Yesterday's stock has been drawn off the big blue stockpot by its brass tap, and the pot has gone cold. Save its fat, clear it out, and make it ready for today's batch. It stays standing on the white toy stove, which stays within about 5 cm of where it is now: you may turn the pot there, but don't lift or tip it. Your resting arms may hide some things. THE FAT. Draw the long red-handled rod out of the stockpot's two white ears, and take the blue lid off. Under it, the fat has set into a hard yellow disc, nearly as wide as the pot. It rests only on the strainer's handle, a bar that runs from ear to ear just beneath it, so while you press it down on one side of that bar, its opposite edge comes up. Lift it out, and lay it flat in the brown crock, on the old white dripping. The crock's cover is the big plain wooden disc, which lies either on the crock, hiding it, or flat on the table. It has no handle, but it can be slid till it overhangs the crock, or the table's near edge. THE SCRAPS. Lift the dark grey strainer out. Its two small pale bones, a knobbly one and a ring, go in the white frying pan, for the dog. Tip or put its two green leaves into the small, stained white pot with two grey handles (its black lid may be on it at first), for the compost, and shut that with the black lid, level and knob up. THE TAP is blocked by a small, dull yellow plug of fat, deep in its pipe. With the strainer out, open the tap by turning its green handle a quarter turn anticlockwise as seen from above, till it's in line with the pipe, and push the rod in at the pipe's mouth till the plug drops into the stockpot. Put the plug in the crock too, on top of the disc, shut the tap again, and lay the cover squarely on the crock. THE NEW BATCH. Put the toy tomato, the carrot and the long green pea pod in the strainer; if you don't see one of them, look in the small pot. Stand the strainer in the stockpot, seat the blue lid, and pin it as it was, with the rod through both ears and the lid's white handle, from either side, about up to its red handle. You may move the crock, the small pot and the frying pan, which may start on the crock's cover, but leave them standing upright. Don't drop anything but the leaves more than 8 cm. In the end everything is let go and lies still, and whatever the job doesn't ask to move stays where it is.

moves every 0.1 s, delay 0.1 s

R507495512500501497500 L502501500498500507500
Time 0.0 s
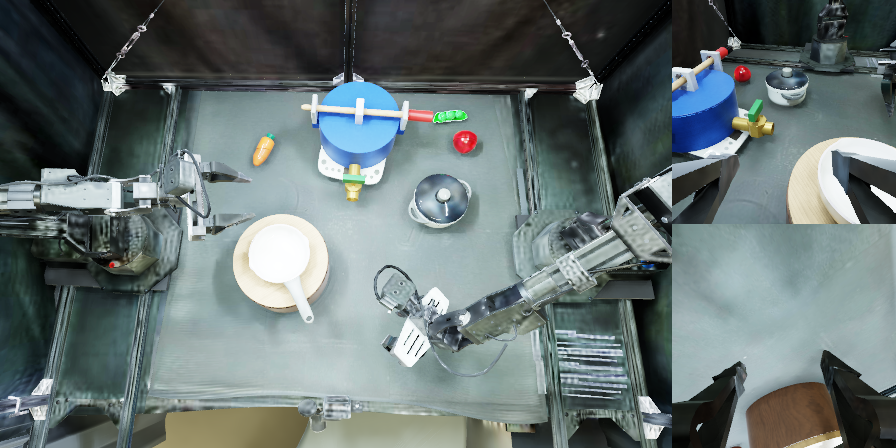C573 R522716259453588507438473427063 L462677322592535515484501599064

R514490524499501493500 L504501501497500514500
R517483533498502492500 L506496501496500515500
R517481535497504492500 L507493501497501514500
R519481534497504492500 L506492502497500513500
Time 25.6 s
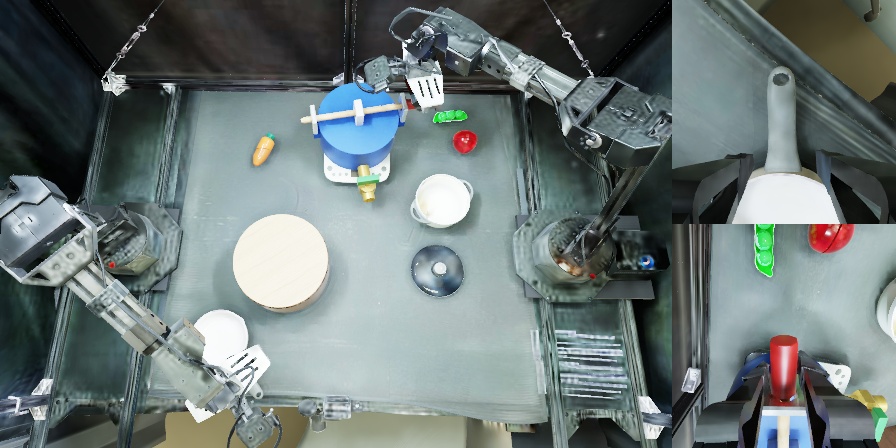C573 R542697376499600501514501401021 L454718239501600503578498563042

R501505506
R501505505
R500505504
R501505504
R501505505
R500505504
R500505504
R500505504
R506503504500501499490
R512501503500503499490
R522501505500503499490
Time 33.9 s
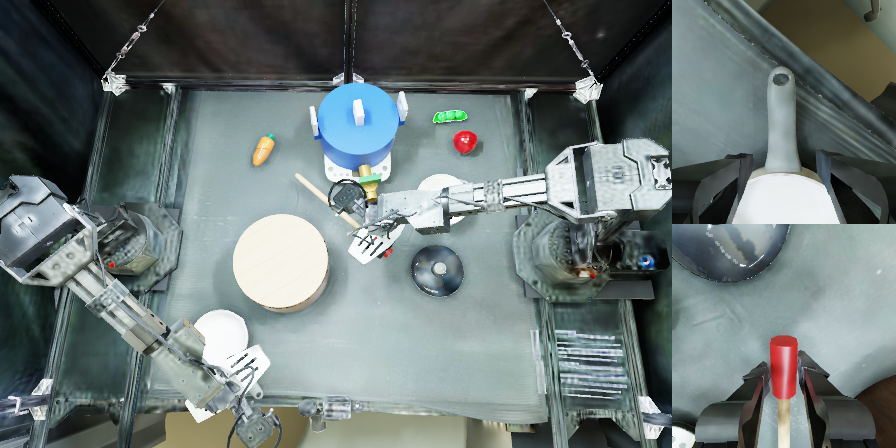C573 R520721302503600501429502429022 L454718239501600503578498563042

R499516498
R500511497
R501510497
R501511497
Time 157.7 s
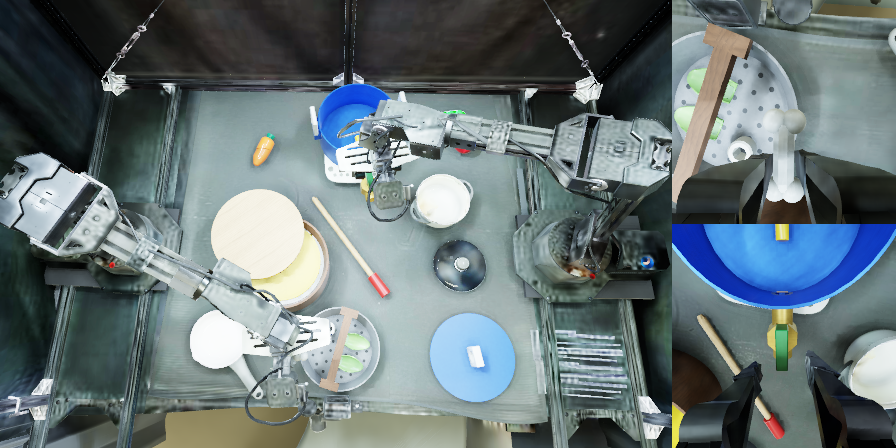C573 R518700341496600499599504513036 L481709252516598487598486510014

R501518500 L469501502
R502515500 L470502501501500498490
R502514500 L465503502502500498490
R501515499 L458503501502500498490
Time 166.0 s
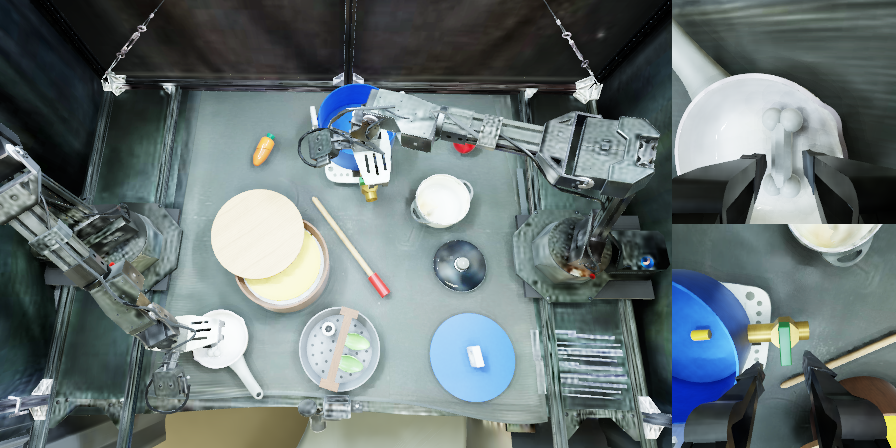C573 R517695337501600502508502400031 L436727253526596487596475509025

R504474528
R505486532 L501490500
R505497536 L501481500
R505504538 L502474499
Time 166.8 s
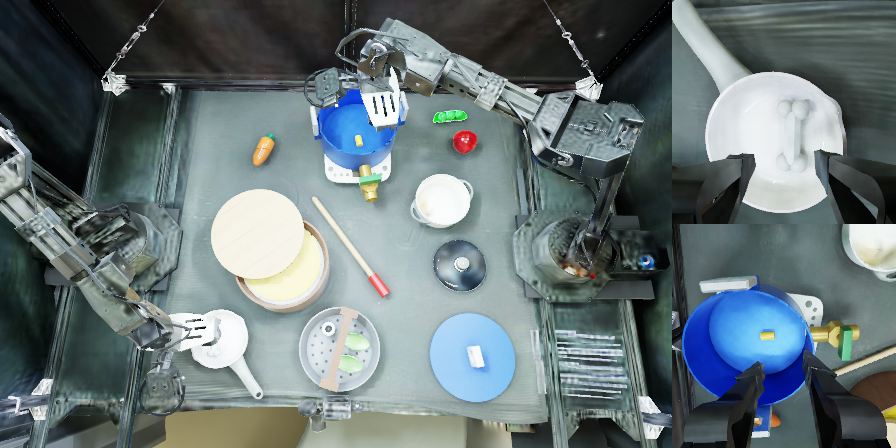C573 R520685361500600503507503400031 L436717254526596489596475511041

R505518538 L532478500499485500500
R504518530 L531483500499485500500
R504517523 L534487501499484500500
R503516519 L538488501499482500500
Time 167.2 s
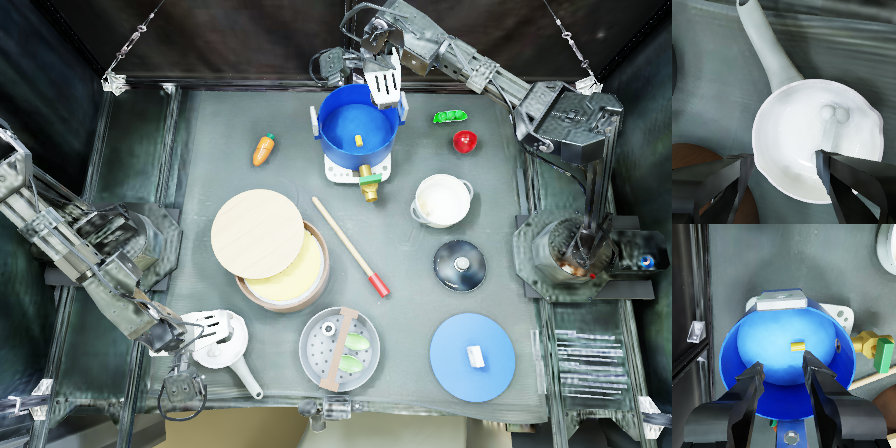C573 R522688373500600503507503400031 L445711255527596492594476525042

R501513513 L531490501500485499500
R501510507 L533492502500485499500
R500507502 L538493501500483499500
R499507501 L532493502500486499500
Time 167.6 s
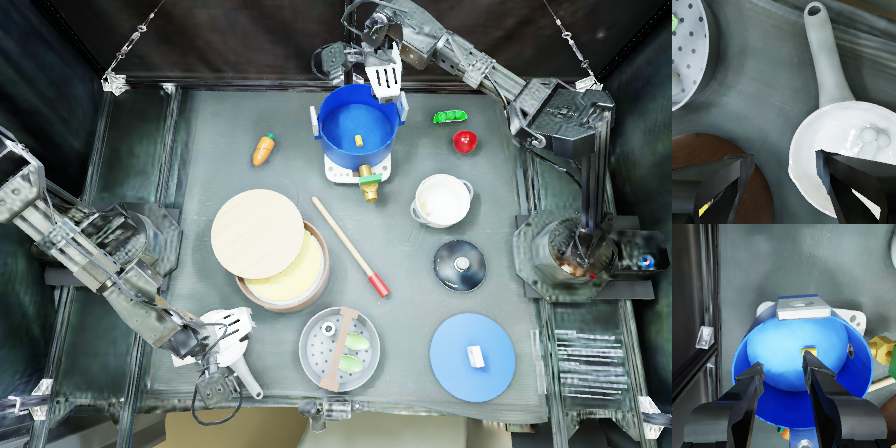C573 R523690377500600503507503400031 L456709256528596498587476543042

R500507501 L534494502500485499500
R500506500 L538495501499483499500
R500506500 L532495501499486498500
R500506500 L534495503500485498500
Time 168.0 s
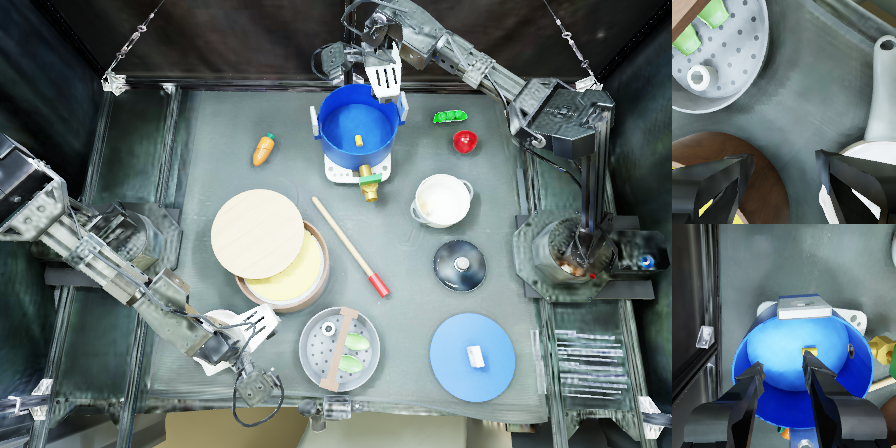C573 R523691377500600503507503400031 L468709257528596503577476559042

R500506500 L539494502500483498500
R500506500 L532494502500486498500
R500506500 L534494504500485498500
R500503500 L537494503499484498500
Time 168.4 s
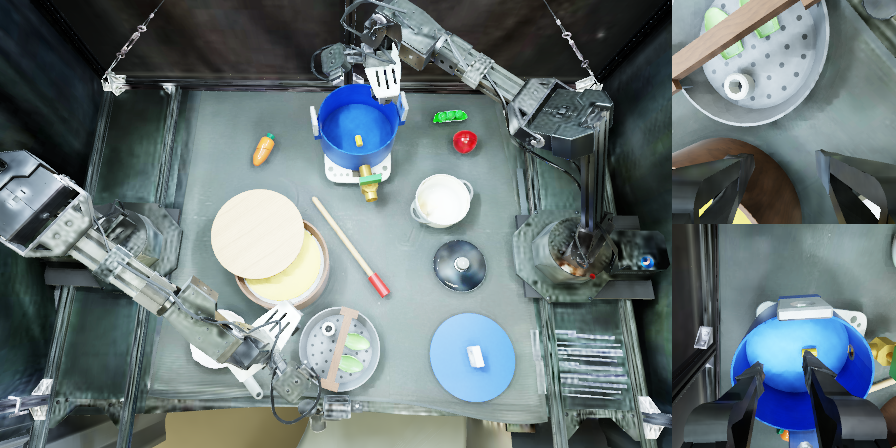C573 R523691377501600502507502400031 L478709258527596509565475572042

R500502501 L532493503499486498500
L528498504500489498500
L525501502500491498500
L523502503500492498500
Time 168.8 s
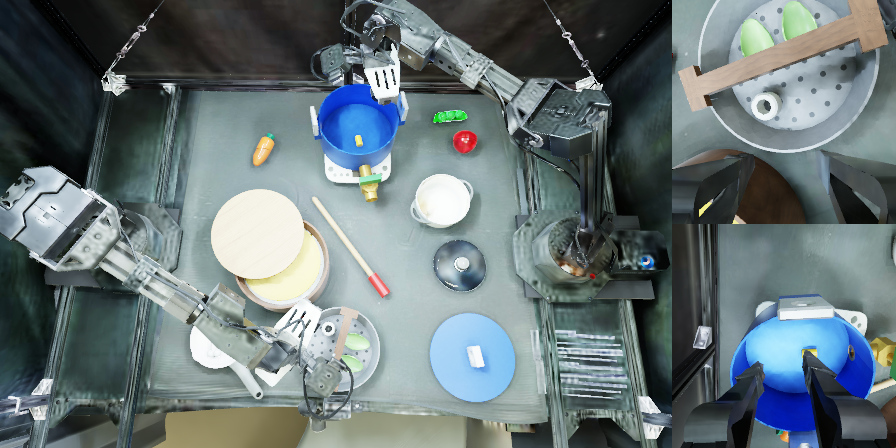C573 R522692377501600502508502400031 L487711259526596513553475581042

L521500503499493498500
L515497503499495498500
L511498502499497498500
L508499502
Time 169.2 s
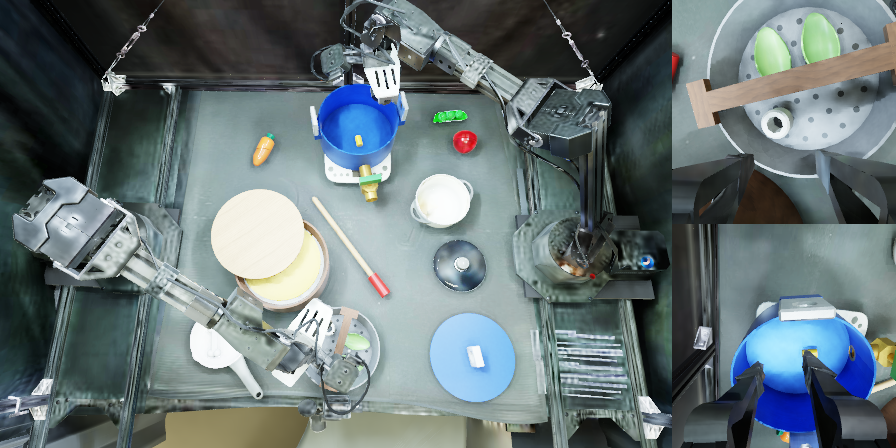C573 R523692377501600502508502400031 L492714260524596515548474584042

L509500501
L508500502
L508501502
L508500503
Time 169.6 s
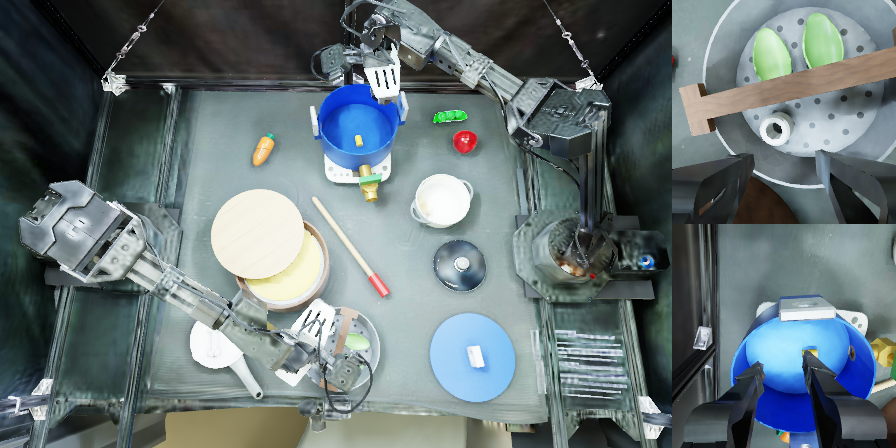C573 R523692377501600502508502400031 L493716260524596515547475584042

L506498503
L505495502
L504495502
L504494502
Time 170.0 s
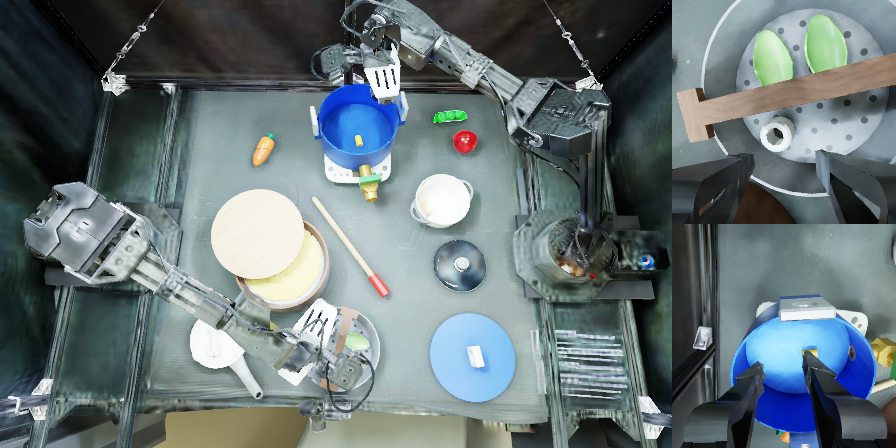C573 R523692377501600502508502400031 L494718261525596515547475584042

L504494502
L504493502
L504493502
L503494501
L502495501
L502495500
L502494499
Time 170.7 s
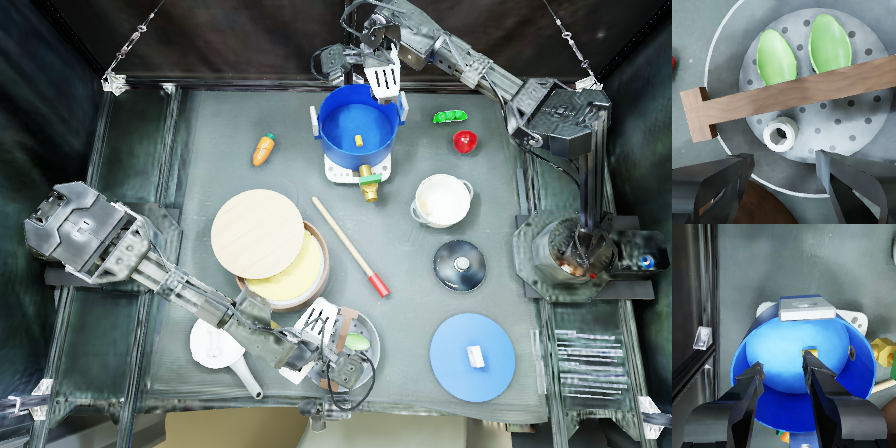C573 R523692377501600502508502400031 L494718261525596515547474585042

L502495500
L502495500
L502494499
L502495500
L502495500
L502495500
L502495499
L502495499
L502495500
L502495499
L502495499
L502495499
L502495499
L502495500
R498500497500506501512 L504506500
R497499495501513501512 L505519501
R496499493501519501507 L505527503
R496497492501520501500 L503533505
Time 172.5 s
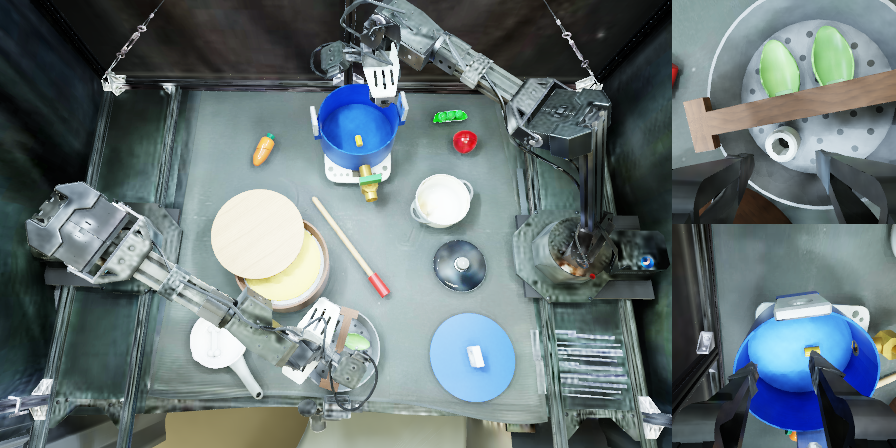C573 R522692377501600502497502400042 L497719261528595514546474585042

R495495490502520501500 L501528505
R495494490502520501500 L499523505
R495493489502520501500 L498519504
R494492490502520501500 L498519503
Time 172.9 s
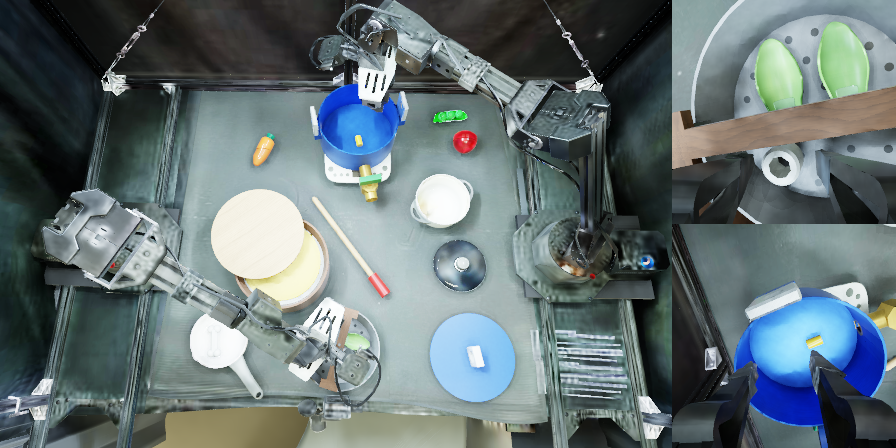C573 R520693374501600503470503405043 L499725262528595514546474585042

R495492490503520502500 L497515504
R495492490503520502500 L496511503
R494491490503520502500 L495510503501500502460
R495492491502521502500 L495510503501500502460
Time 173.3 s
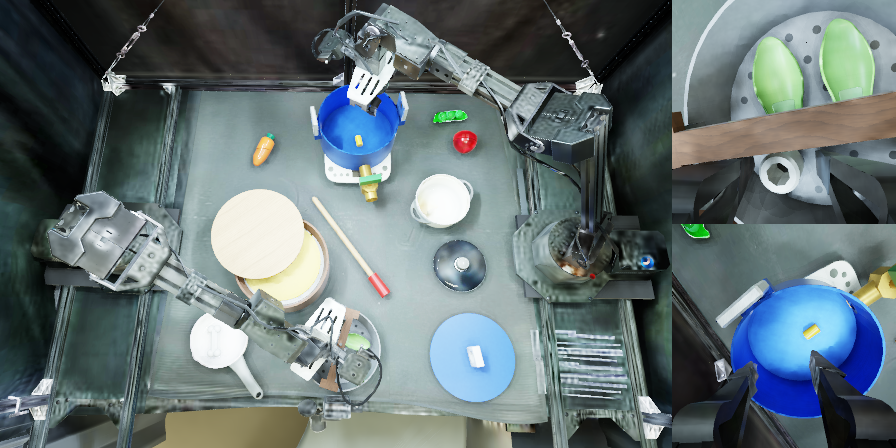C573 R517692372502600505446505416043 L499727262528595514546474585036

R496493491502521502500 L495510502501500502471
R495491491503520502500 L495510503502500503471
R495492491503520502500 L494510503502500503472
R495492490503520502500 L494510503501500503490
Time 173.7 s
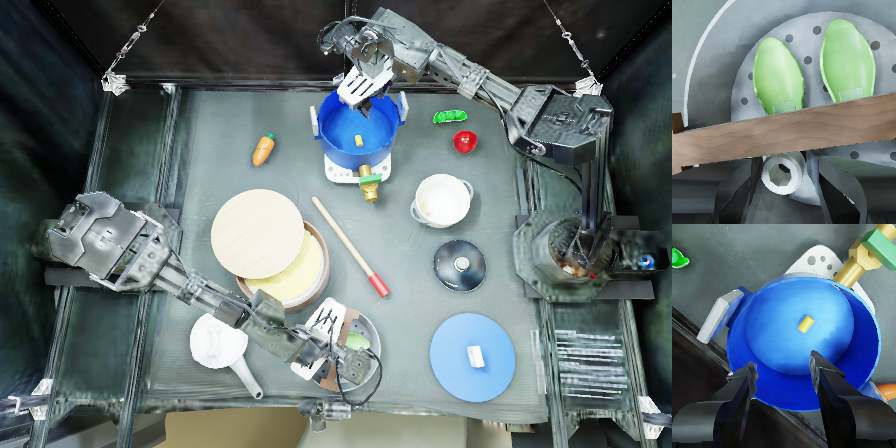C573 R515691370502600506425505434043 L499727262528595514546474585029

R495492490503520502500 L495510502
R495492491503520503500 L494510502
R495493491502520503500 L495510502
R496493491502521503500 L495510502
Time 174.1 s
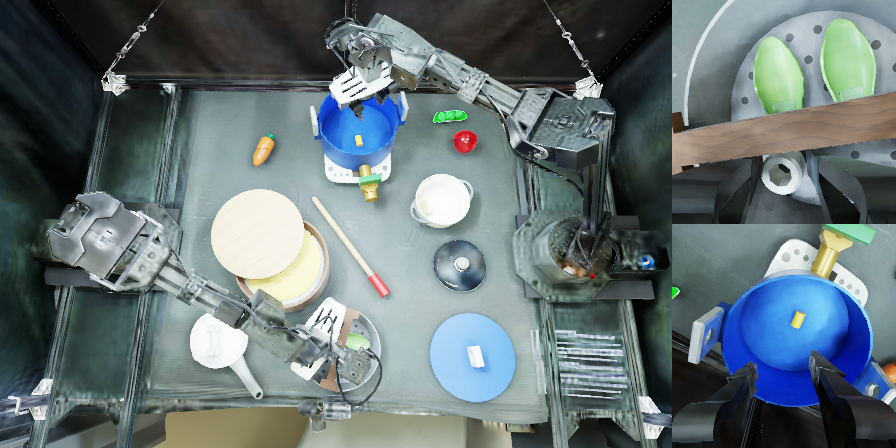C573 R512690367502600507410505456043 L499727262528595514546474585029

R496496491503521502500 L493503502
R496498491503520502500 L491497501
R496512493503516502500 L489487499
R497524496502512502500 L489479498
